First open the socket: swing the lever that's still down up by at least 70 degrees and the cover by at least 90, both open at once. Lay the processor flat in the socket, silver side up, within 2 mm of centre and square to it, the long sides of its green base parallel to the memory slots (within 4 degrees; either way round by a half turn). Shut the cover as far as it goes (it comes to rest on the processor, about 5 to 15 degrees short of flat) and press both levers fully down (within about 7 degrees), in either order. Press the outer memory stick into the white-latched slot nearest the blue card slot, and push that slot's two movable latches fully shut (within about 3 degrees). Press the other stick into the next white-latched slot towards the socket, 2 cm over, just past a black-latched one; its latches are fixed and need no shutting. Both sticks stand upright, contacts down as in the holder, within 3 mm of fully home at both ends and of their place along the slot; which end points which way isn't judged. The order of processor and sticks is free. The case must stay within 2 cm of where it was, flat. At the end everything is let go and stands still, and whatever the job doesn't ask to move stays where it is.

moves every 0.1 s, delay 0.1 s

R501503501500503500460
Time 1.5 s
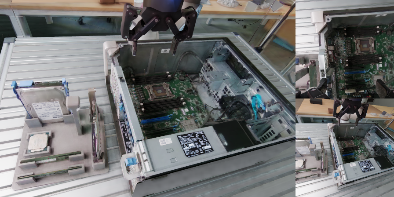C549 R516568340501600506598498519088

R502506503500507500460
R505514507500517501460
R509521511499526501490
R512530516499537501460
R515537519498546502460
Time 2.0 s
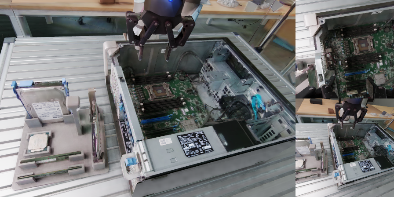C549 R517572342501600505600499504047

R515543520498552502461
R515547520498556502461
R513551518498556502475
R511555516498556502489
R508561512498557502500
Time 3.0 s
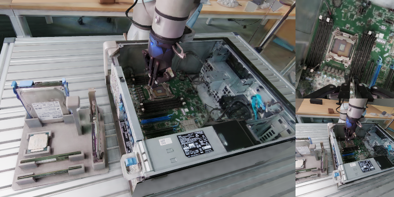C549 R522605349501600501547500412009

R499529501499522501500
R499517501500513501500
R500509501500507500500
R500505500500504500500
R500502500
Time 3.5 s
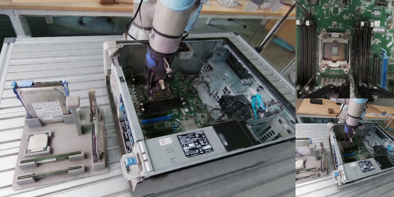C549 R522612350500600500530500404009

hold
hold
hold
hold
R500507500
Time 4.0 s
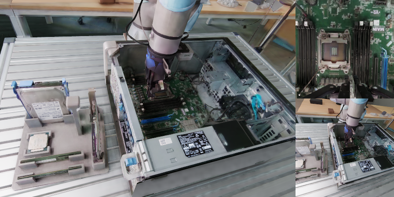C549 R522613350500600500528500404009

R500513500
R500518500
R500521500
R500518500
R500515500
R500509500
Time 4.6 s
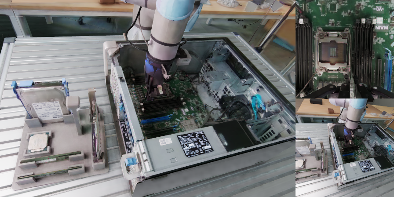C549 R522618350500600500528500404009

R500506500
R500503500
hold
hold
hold
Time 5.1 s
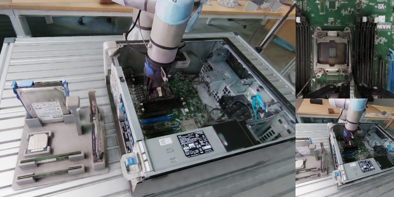C549 R522619350500600500528500404009

hold
R500500500500500500492
R500500500500500500492
R500500500500500500492
hold
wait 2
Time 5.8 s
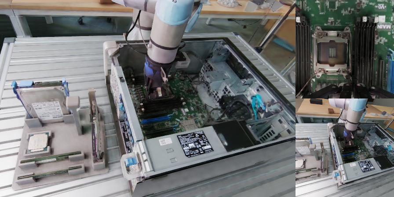C549 R522619350500600500528500404003

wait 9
R500494500
R501489500
R503481501
R505475501
R508472502
R509469502
R512470503
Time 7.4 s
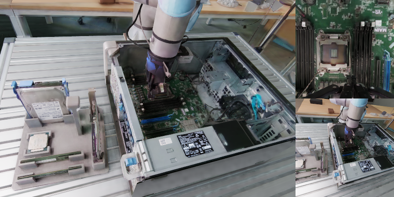C549 R523613350501600500528500404001

R500500500
R500500500
R498505499
R498504500
hold
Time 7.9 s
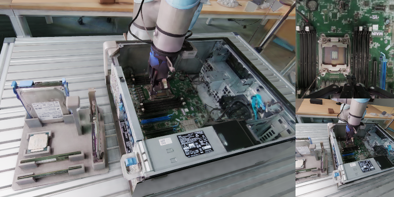C549 R524611350500600500528500404001

hold
hold
hold
R498505500500500500514
R496510499500500500508
R493517499500500500508
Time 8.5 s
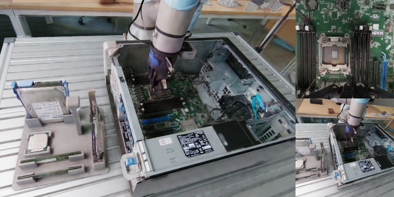C549 R524612350500600500528500404001

R491522498500500500507
R493522498500500500495
R495520499
R497516499
R499512500
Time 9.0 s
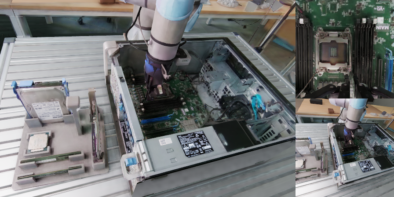C549 R522618350500600500528500404009

R500508500
R500504500
R500503500
R500500500
hold
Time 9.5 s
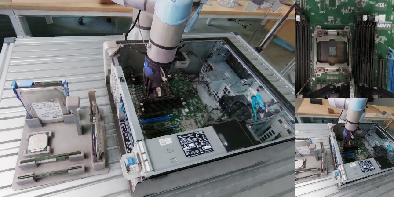C549 R522619350500600500528500404009

hold
R500499500
R500494500
R501494501
R502494501
R502495500
R502497500499500500492
R502498499499500500492
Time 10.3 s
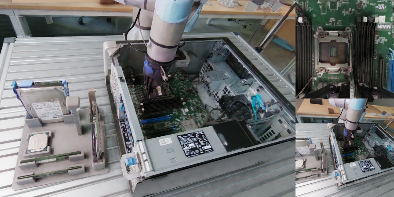C549 R522618350500600500528500404009

R501498499499500500492
hold
hold
hold
hold
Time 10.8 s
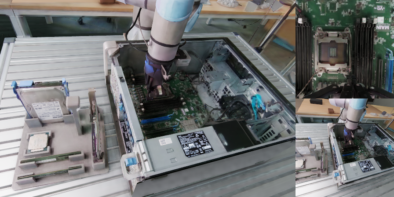C549 R522618350500600499528499404001

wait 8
R500501500498500500514
R499502501496500499507
R499503500493500498507
R499502500492500498506
R500502499492500498494
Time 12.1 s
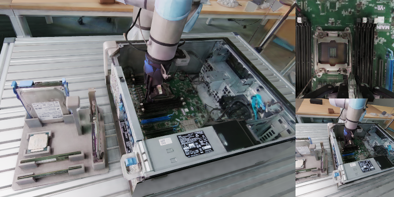C549 R522618350501600496528496404008

R500501499494500499500
R500500499496500499500
hold
hold
hold
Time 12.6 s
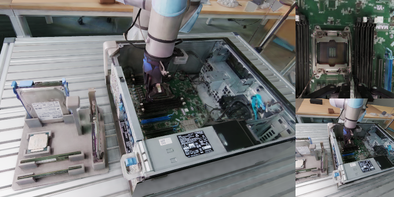C549 R522619350503600491528491405008

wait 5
R500502500
R500502500499500500500
R500503500
R500503500
R500502500
hold
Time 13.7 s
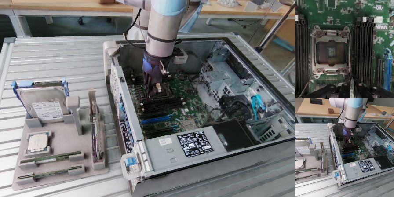C549 R522619350503599490528489405008

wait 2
R501501500503500500500
R501501501506500501500
R501501501506500501500
R501500500505500501500
R501500500503500501500
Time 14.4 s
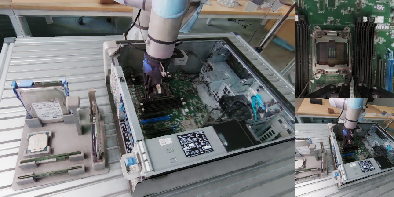C549 R522619350502600493528493404007

hold
hold
hold
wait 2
R500500500501500500493
R500500500501500500493
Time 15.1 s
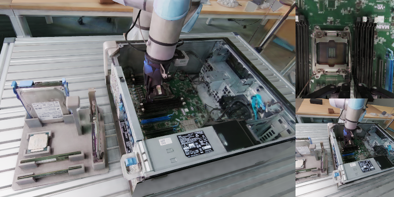C549 R522619350502600494528494404007

R500500500501500500493
hold
R501497502
R501497502
R501497502
